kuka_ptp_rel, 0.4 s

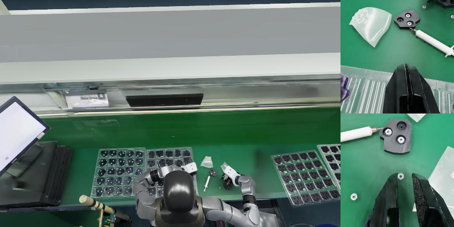R joints 19 -62 -15 0 24 11 61, 192 -279 22, 41 50 -76, 77 -64 -1, 14. L joints -55 23 -55 -17 -48 57 -4, 214 -118 49, 13 -77 -63, -98 -18 1, 0. Camera -128 38 1177, 56 -1 -83, -3 -100 -1

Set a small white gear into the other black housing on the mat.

R: PTP_REL {A1 -0.31, A2 0.04, A3 0.21, A4 0.36, A5 -0.11, A6 -0.13, A7 0.08}
R: GRIP(15.5)
